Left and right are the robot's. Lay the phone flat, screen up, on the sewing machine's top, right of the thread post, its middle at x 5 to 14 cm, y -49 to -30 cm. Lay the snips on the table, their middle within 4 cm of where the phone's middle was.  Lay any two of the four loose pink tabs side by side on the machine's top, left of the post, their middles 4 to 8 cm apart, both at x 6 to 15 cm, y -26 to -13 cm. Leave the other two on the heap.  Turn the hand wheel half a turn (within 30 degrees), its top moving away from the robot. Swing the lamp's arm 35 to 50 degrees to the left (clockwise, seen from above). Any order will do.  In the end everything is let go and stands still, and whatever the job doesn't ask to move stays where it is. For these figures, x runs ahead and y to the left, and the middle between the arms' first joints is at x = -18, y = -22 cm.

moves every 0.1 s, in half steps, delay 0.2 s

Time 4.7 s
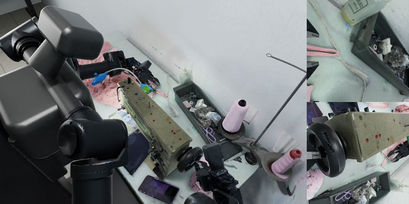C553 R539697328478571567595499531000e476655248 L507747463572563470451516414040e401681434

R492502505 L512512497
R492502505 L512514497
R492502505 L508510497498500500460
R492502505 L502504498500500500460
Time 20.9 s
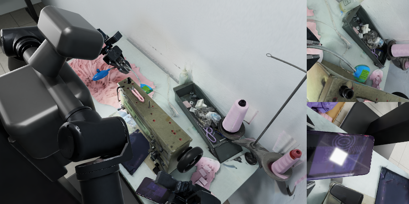C553 R511744313456588519539499592081e487655250 L470694446567567466454501411016e362675429

R487432483500508502490 L509502507500512502490
R489428489500508502490 L509502507498512502490
R493458491500506500490 L506502504498508500490
R494458498502506500490 L506502504500510500490
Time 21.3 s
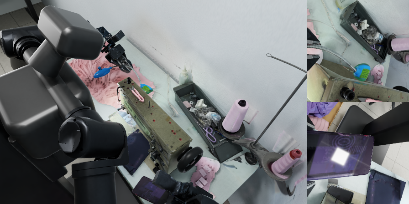C553 R509730308456587521543500590081e481646244 L472694447563567461447500415016e365674433

R494440501502510502490 L508502505500512502490
R496426502502512500490 L509502507500514502490
R496456500500508500490 L506502504500510502490
R498458504500506502490 L506502504500510502490
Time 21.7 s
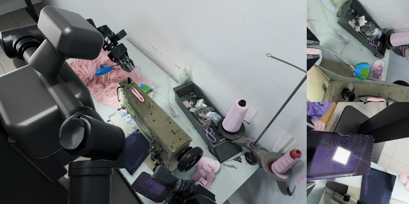C553 R508719308456587524548500588081e476643241 L474694448560567456441500419016e367673437

R499440508502508502490 L510502505500514500490
R501428512504510500490e485470487 L511502507500516500490
R500456506502506500490e497468488 L506502504500510502490
R499460508500504500490 L508502505500508502490
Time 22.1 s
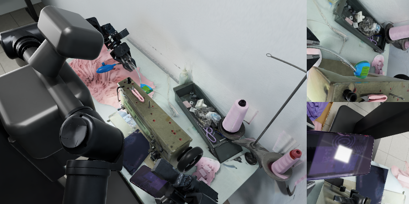C553 R508707310457586527553499585081e471640239 L476694449556566451434501425017e370672440

R502444518500508502490 L510502505500512502490
R506432525502508502490 L512502505500516502490
R505458516e509474493 L508502503500510502490
R508462525502506498490e517472493 L508502503500510500490
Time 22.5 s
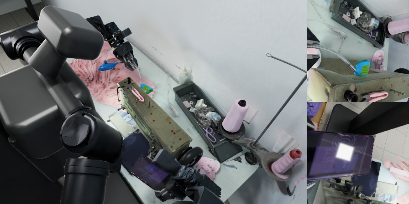C553 R508696312457585530557500582081e471636238 L478694450552566446428500430017e373671444

R507452531500510500490 L510502503500514500490
R511446539500510498490 L512504505500514502490
R516458551500510498490 L512504503500514502490e518480528
R519468564500510496490 L512502503500514502490e516478529
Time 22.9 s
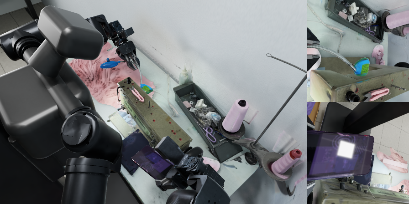C553 R509687318458585534563500578081e474633237 L480694451548566442422501437017e377670447

R517476562500510496490e565484509 L510504503502512502490
R515484565498508496490e575480516 L508504503502512502490
R516492568496508498490 L508504503502512502490
R514492569498508498490 L508504501500510502490
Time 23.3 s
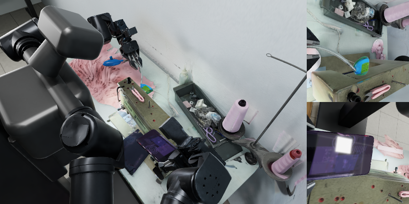C553 R513681330463585537570499572081e485631239 L482694451542566438417500444017e381667451

R516496568496508496490 L508504501500510502490e510480521
R516500568496508496490 L506504500500508502490e508476525
R513500559498506496490 L504504502502508502490
R511500537
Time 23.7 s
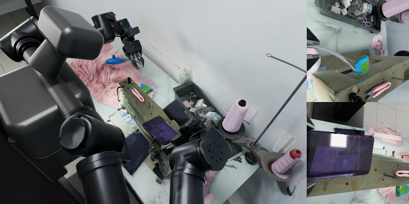C553 R516681344466586538575500566081e502626245 L484694451538566435413500450016e385665454

R510510525498502498490
R510518523498504498490 L498504500
R508518519498504498490 L498504500e493484513
R507516515 L498504500e493480515
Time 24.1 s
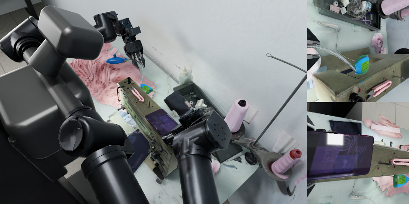C553 R517682352469587538577500563081e512621251 L485694451536567435412500452016e386663455

R505512510 L496504500
R503506506 L496504500
R502508504 L496504500
R502512502 L496502500
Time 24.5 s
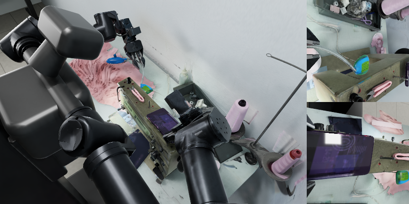C553 R518685354470587538578500562081e517617254 L485694451536567435412501452016e385661457

R500516500 L496502500
R500516500 L496504500
R500510500 L496504500e493484511
R502504500500502500517 L496502500e493484511
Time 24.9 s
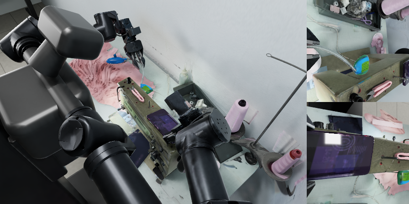C553 R518687355470587538578500562081e517617255 L485694451536567435412501452016e385661457

R502502500500502500517 L496504500
R502500500500500500515 L496504500
R502500500500500500506 L496504500
L496504500
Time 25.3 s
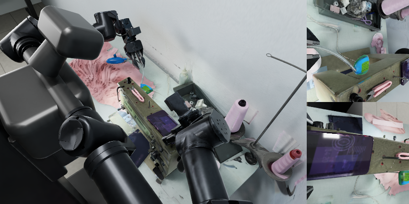C553 R518688355470587538579500562094e518617255 L485694451536567435412501452016e385660458

L496504500
L496504500
L496504500
L496504500
L496504500
L496504500
L496504500
L496504500
L496504500
L496504500
L496504500
L496504500
L496504500
L496504500
L496504500
R498476502500500500495 L496504500500500502522
R496452504498500500495 L496504500500500502522
R484448529500502496475 L500502500500500500518
R470460550500502496477 L504496500498500498505
